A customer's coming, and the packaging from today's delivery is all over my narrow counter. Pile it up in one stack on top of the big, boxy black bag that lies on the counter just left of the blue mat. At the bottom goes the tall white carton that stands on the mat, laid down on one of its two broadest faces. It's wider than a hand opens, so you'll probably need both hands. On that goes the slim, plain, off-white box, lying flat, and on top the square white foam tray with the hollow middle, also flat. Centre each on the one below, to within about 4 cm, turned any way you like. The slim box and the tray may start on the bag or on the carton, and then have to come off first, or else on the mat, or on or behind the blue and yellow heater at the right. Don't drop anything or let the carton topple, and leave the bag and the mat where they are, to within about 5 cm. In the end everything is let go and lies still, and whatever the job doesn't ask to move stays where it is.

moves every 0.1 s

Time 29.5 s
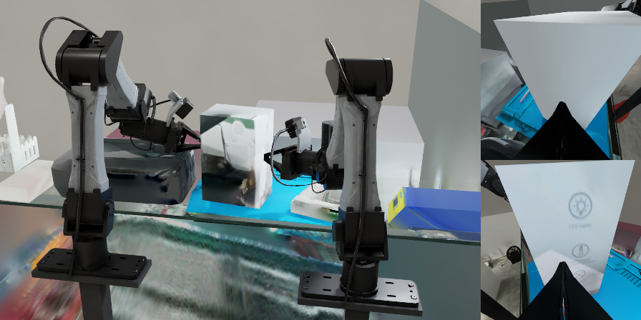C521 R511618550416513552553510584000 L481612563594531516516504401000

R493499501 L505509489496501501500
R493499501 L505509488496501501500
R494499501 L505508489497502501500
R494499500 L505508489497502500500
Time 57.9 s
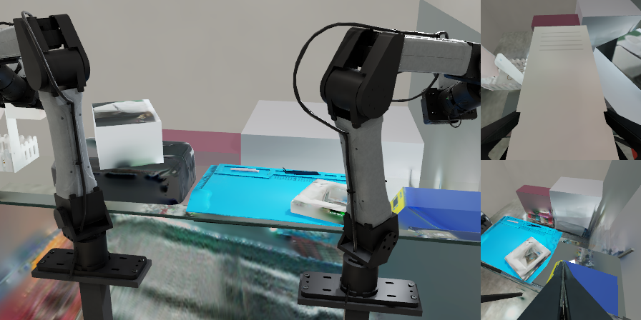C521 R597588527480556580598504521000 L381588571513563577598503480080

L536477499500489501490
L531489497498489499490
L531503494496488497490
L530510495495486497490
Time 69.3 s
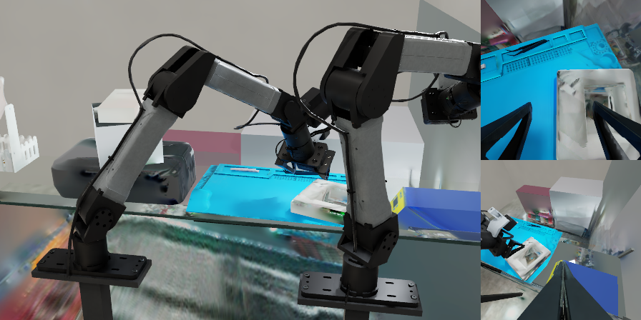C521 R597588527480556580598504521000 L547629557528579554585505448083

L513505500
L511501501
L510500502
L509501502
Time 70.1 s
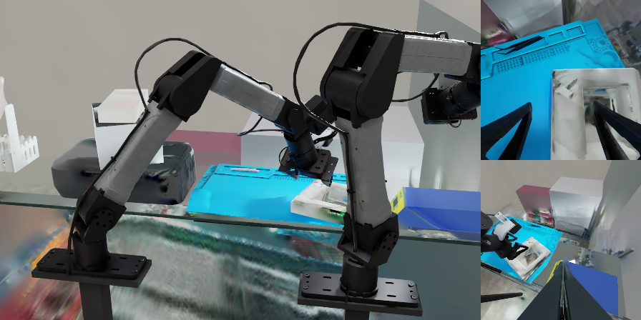C521 R597588527480556580598504521000 L549633557529579554585505448083

L507498501
L507498501
L507498501
L505498500
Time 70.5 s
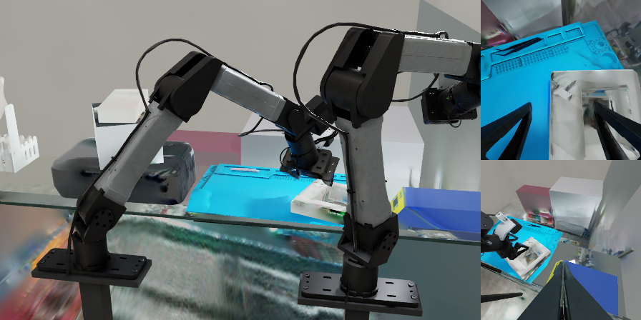C521 R597588527480556580598504521000 L550633557530579554585504448083

L503498500
L502498500
hold
hold
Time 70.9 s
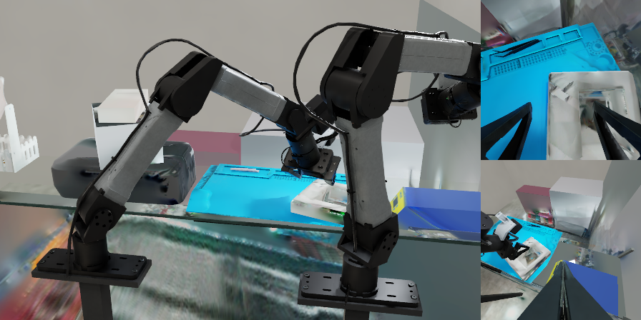C521 R597588527480556580598504521000 L550633557530578555585503448083

hold
hold
L499503500
L499504499
L498511498
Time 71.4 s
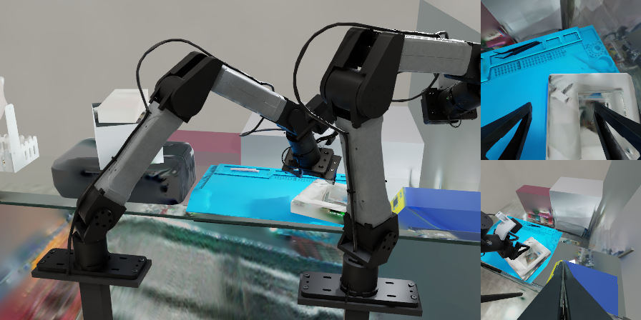C521 R597588527480556580598504521000 L551632558531577556585503448083

L496517497499501501500
L494525496498501503500
L490531494497501505500
L489532493497501505500
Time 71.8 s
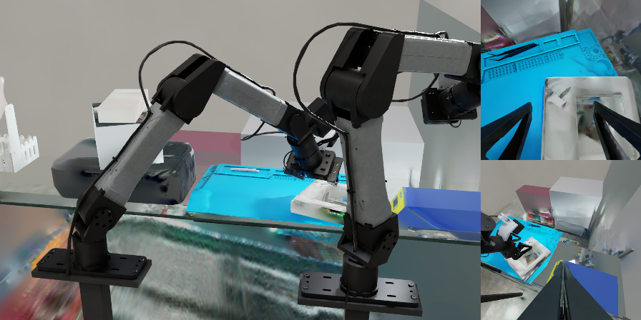C521 R597588527480556580598504521000 L552634558533576557585501448083

L489529494497501505500
L490525494497501504500
L491523495497501504500
L491524494497501504500
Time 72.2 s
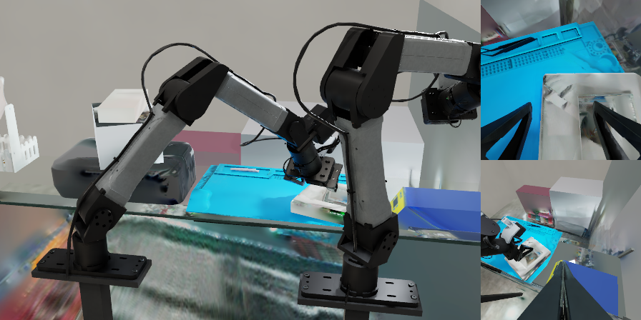C521 R597588527480556580598504521000 L552638558533576556585502448083

L490523494497501504500
L490523494497501504500
L490522494497501504500
L490520494497501504500
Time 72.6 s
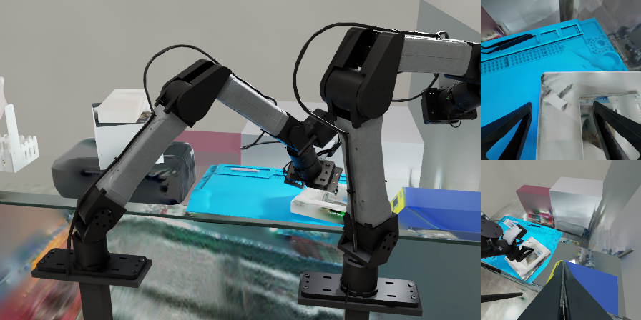C521 R597588527480556580598504521000 L553640559533576556585501448083

L490519494497501505500
L490517494497501504500
L490515494497501504500
L490514494497501504500
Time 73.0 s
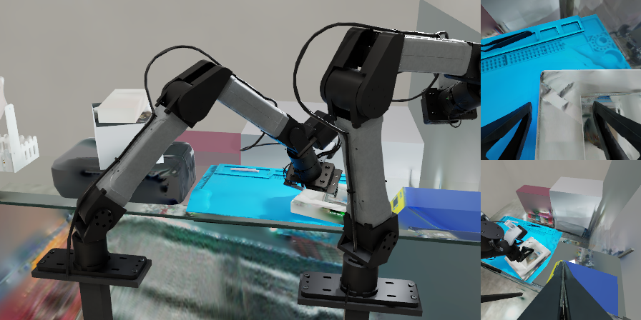C521 R597588527480556580598504521000 L552641558532576556585502448083

L490514494497501504500
L492511495498501503500
L495507497
L498503498
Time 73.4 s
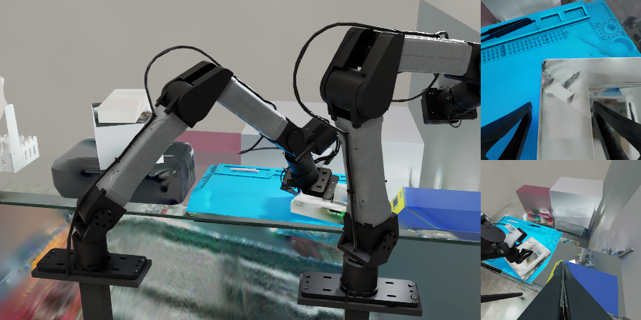C521 R597588527480556580598504521000 L550644557530578555585504448083

hold
L500500499499501500460
L500500499499501500460
L499501499499500501472
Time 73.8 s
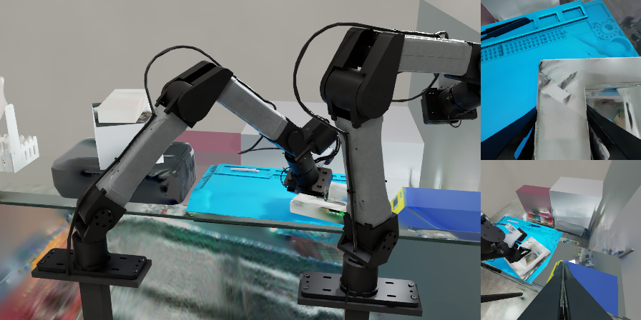C521 R597588527480556580598504521000 L551644557531578554585503447049

L498501501500500501485
L499500501500500501485
L499500501500500501485
L499496500
L500493500
L501482501
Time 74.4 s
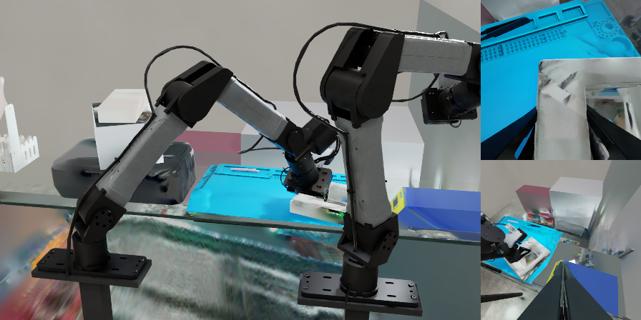C521 R597588527480556580598504521000 L550644557531579554585503447049

L501472501
L502463502
L504454503502500497490
L506453505503500495490
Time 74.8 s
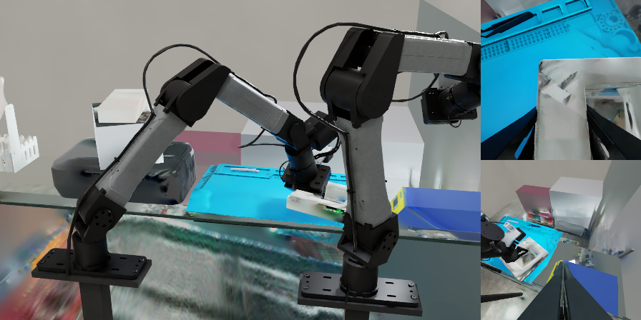C521 R597588527480556580598504521000 L548643555525582551585506447049

L509453506505500493490
L512455507505500492490
L513456508506500492490
L513456508506500491490
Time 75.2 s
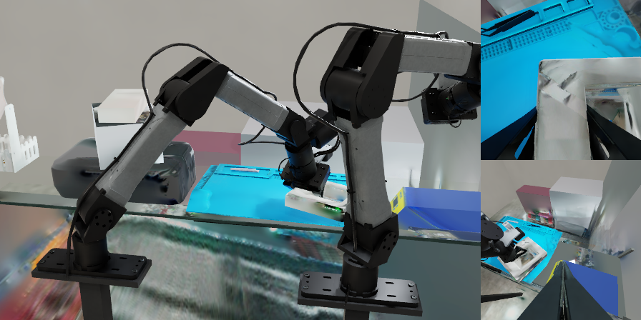C521 R597588527480556580598504521000 L547642555524583550585507447049

L513458508506500491490
L512458509506500491490
L512458509506500491490
L512462508505500492490
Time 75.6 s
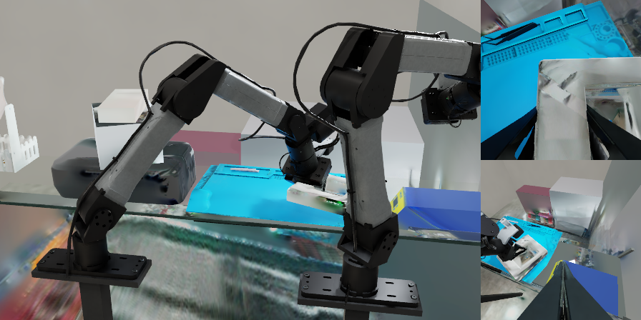C521 R597588527480556580598504521000 L549636556528581552585505447049

L509474505504500494490
L503490502502500498490
L499504501
L498507500
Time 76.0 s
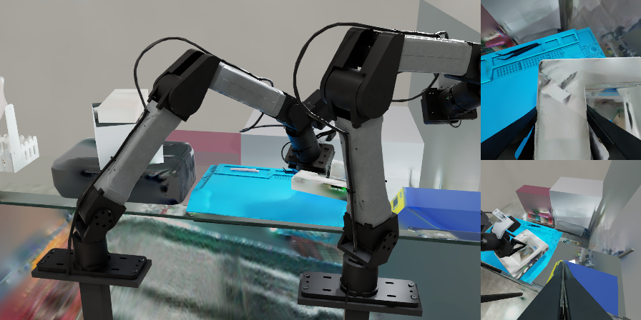C521 R597588527480556580598504521000 L551629557531578554585503447049

L498507500
L498507500
L498507500
L498507500
L498507500
L499507499
L499506499
L499506500
L495502500
L491497501499499501490
L481484502499498501490
L472471503499497501490
L461453506500495500490
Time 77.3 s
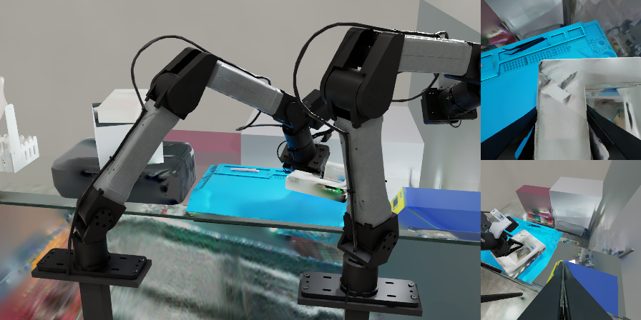C521 R597588527480556580598504521000 L546629557527580553585506448049

L458435510502495497490
L457429510502495496490
L456433508502495497490
L456440507501496498490
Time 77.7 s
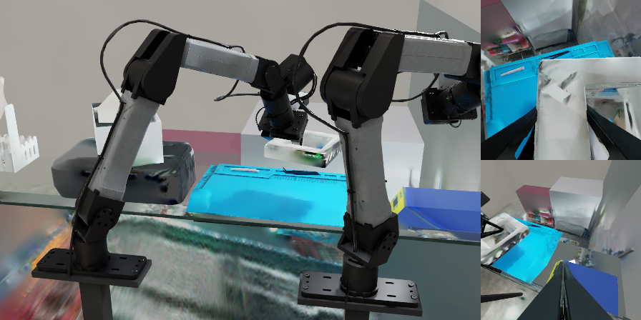C521 R597588527480556580598504521000 L532610561524579556589506454049

L458441507501496497490
L460437508501496496490
L462430509502497494490
L463427508503497493490
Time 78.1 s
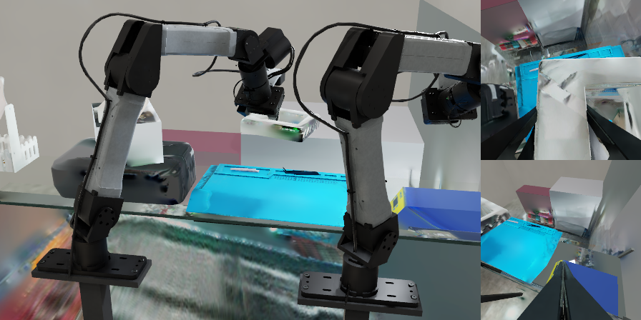C521 R597588527480556580598504521000 L517595565518581556591508460049

L461429507503497493490
L461442506503497494490
L462454505503498495490
L465464503502498496490
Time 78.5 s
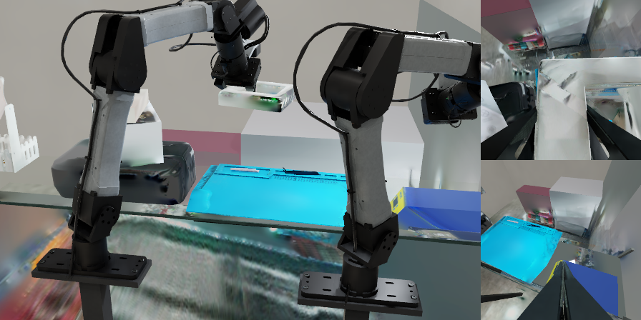C521 R597588527480556580598504521000 L503582569516580559594507466049

L464471503501498496490
L462475503502498495490
L459478502502498495490
L457485500501498497490
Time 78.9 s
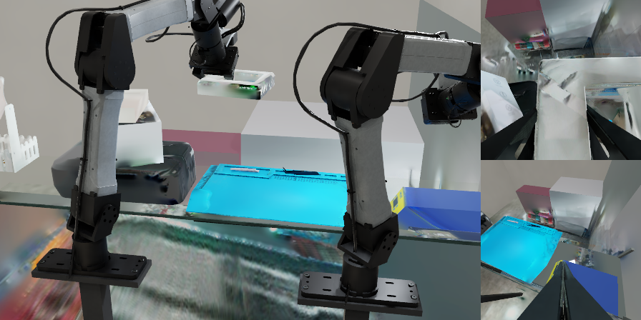C521 R597588527480556580598504521000 L490575572513578561596505472049

L459492500500499498490
L460498501499499498490
L460499501499499498490
L460497501499499498490
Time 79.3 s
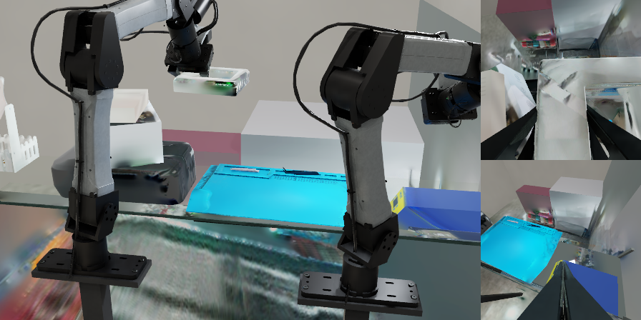C521 R597588527480556580598504521000 L474575576509578561597506478049

L461495500500499497490
L462495500500499497490
L462496500500499497490
L463497500500499498490
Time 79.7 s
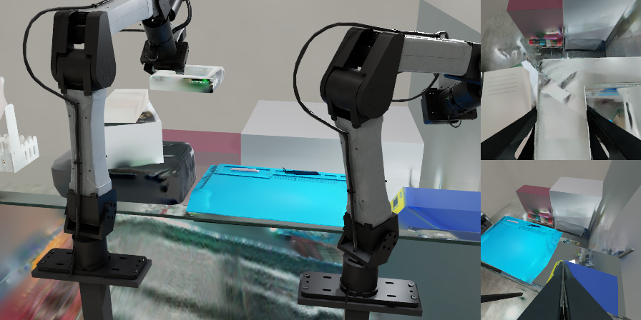C521 R597588527480556580598504521000 L459575579505578562599506484049

L463498501500499498490
L463497501500500497490
L463497501500500497490
L464496501501500497490
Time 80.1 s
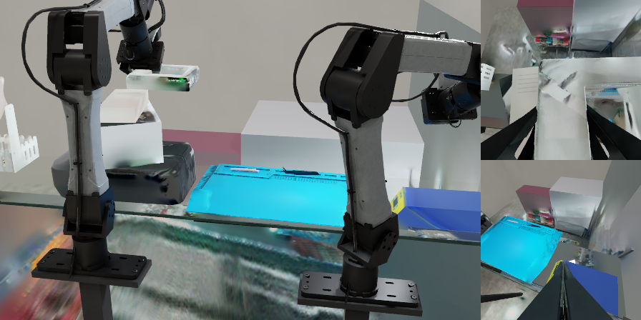C521 R597588527480556580598504521000 L444575582502579562599506490049

L465496501501500497490
L466496502501500497490
L466498503501500498490
L468499505501500498490
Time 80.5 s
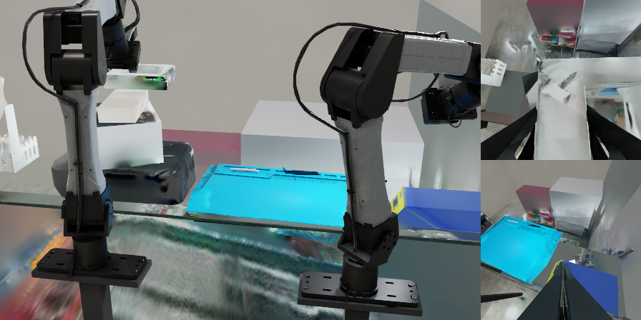C521 R597588527480556580598504521000 L429575583498579562600506495049

L472500507501501497490
L479506508501501497490
L487507508502502497490
L492509505501502497490
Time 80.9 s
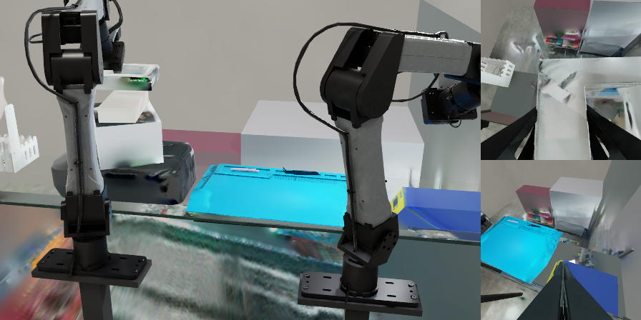C521 R597588527480556580598504521000 L420575585496577564600506498049

L497513500499502497490
L500517499498502497490
L503517498498503497490
L504516497498503496490
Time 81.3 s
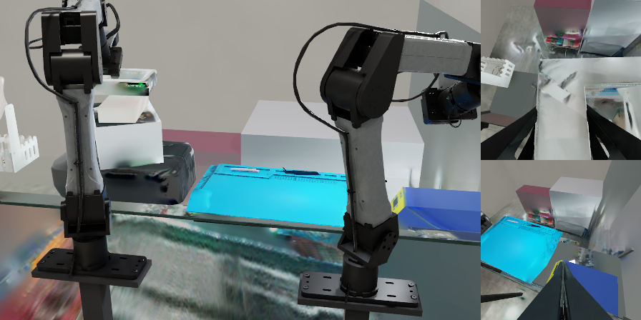C521 R597588527480556580598504521000 L419579586496578563600506498049

L504514497499502496490
L504512497499502497490
L504510496499502497490
L504507496500502497490
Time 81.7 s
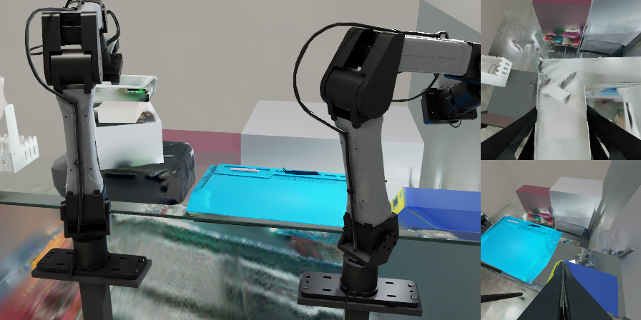C521 R597588527480556580598504521000 L419583586497578562600506498049

L504505496500502497490
L504502495500502497490
L504500495501502497490
L504500496501501497490
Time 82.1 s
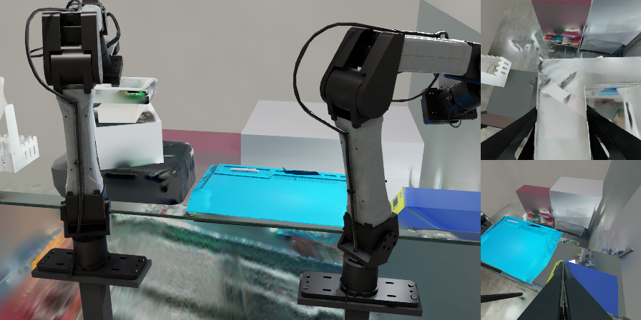C521 R597588527480556580598504521000 L419585587497579562600506497049

L504499495501501497490
L504497495501501497490
L503496497
L502497498
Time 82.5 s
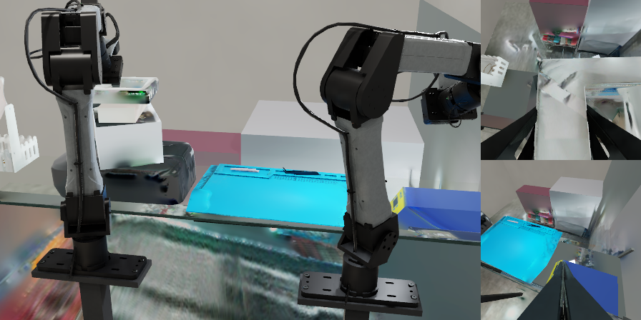C521 R597588527480556580598504521000 L420584586500578562600504496049

hold
hold
hold
hold
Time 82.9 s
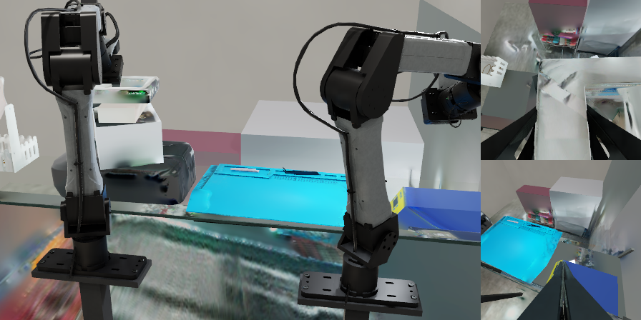C521 R597588527480556580598504521000 L420584585500578563600503496049

L500501500500500500514
L500501500500500500508
hold
hold
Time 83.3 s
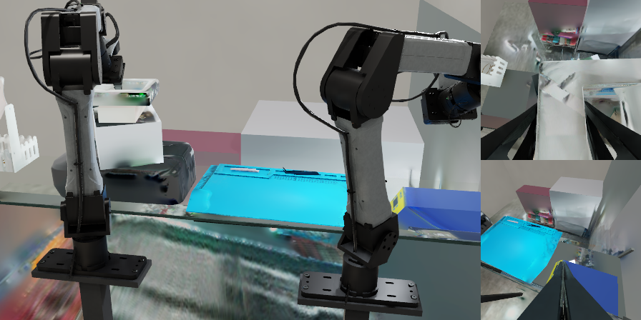C521 R597588527480556580598504521000 L420584585500578562600503496057

hold
hold
hold
L500500500500500500521
L500500500500500500521
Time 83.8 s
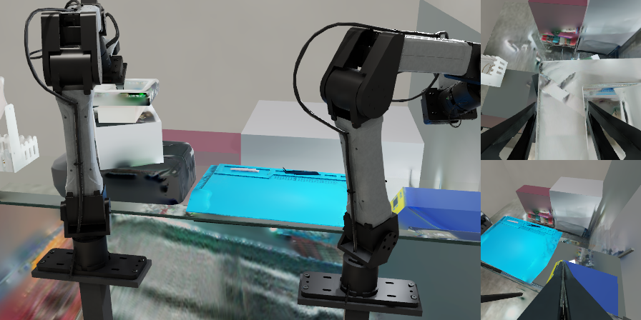C521 R597588527480556580598504521000 L420584585500578562600503496072

L499499500500500500511
L500500500
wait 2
L500499500
hold
L500497502
L500494503
L500488505
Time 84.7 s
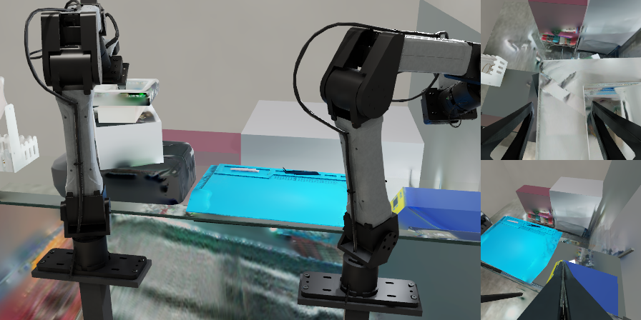C521 R597588527480556580598504521000 L420584585500579562600503496077

L499481508
L499474511
L499476512
L499479508
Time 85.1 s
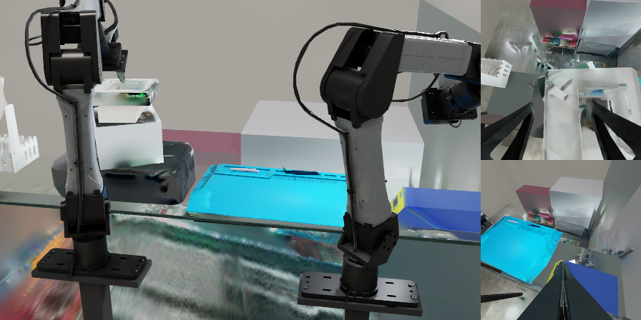C521 R597588527480556580598504521000 L420575585500578563600503496077

L499478506
L500478497
L499478491
L499482480
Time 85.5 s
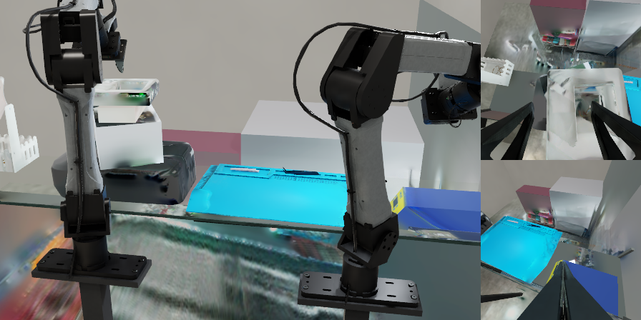C521 R597588527480556580598504521000 L420570582500579561600503496077

L499481473
L499480473
L500486473
L500498477
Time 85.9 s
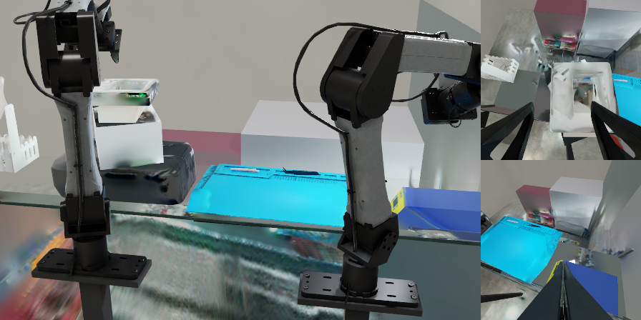C521 R597588527480556580598504521000 L419562573500576565600503498077

L500505481497501501500
L500506484497501501500
L500504486497502501500
L500503488
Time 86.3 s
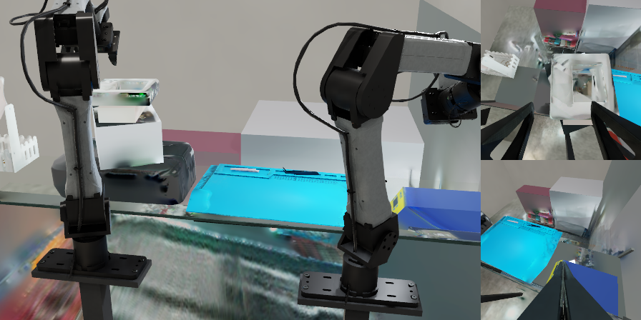C521 R597588527480556580598504521000 L419562568499577564600503498077

L500503490
L500504491
L500504490
L500503491
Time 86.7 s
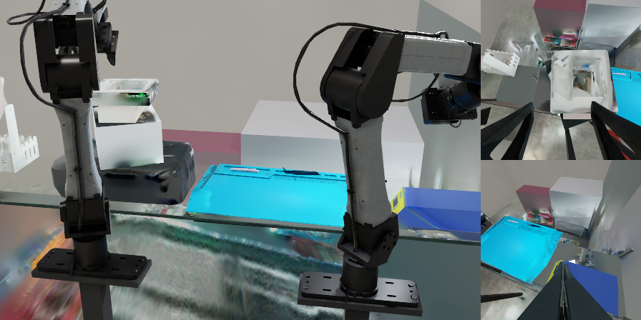C521 R597588527480556580598504521000 L419562565500577564600503497077

L500504494
L500504497
L500505498
L500506499
L500505499
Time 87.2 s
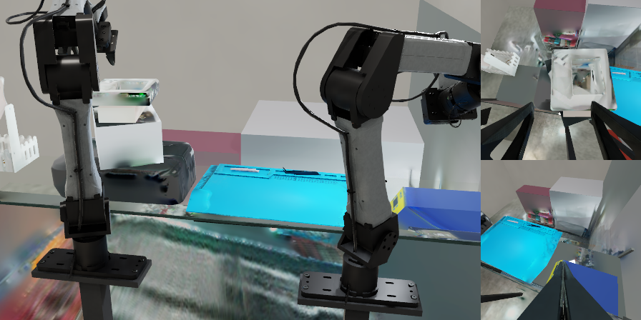C521 R597588527480556580598504521000 L419562564500577564600503497077

L500505499
L500504499
L500503500
L500503501
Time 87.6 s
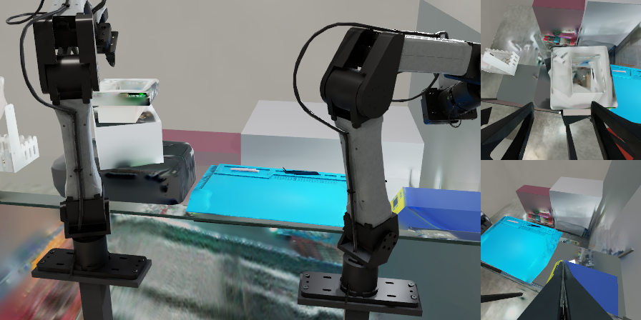C521 R597588527480556580598504521000 L419562564500578563600504496077

L500502501
L500502501
L500502501
L500502501
L500502501
L500502501
L500502501
L500502501
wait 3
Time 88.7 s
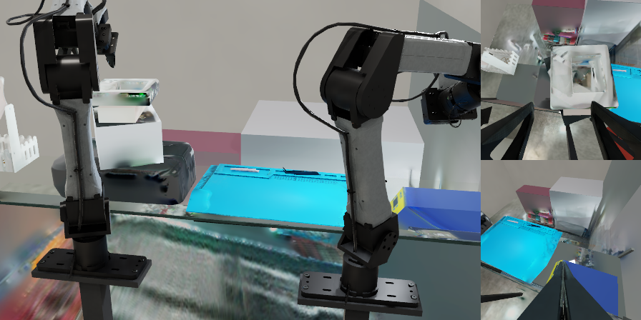C521 R597588527480556580598504521000 L419563564500578562600503496077

hold
hold
hold
hold
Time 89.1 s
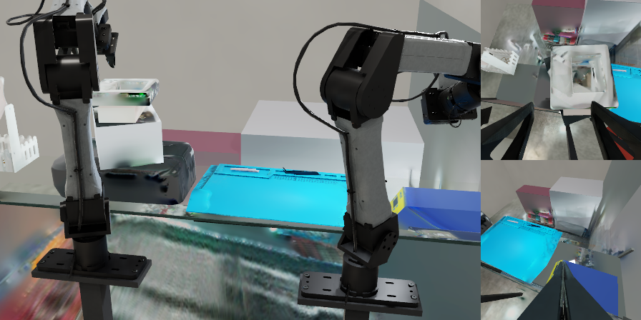C521 R597588527480556580598504521000 L419563564500578562600503496077

hold
hold
hold
hold
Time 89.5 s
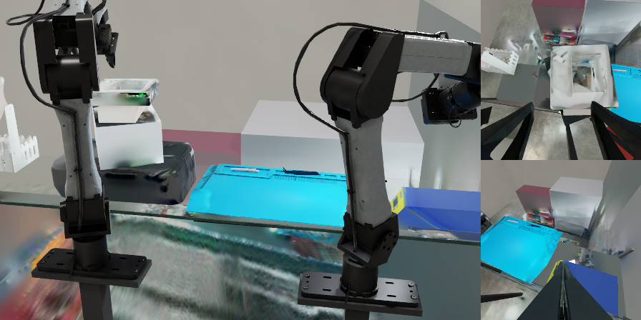C521 R597588527480556580598504521000 L419563564500578562600503496077

hold
hold
hold
hold
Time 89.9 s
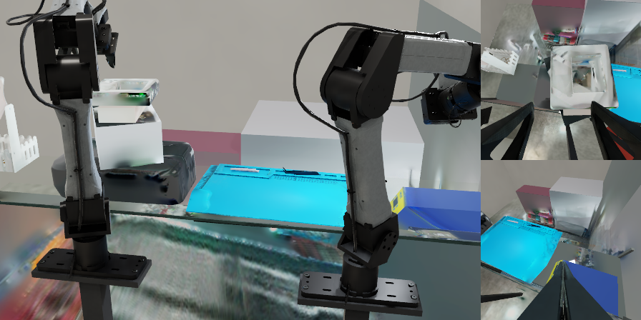C521 R597588527480556580598504521000 L419563564500578562600503496077

done
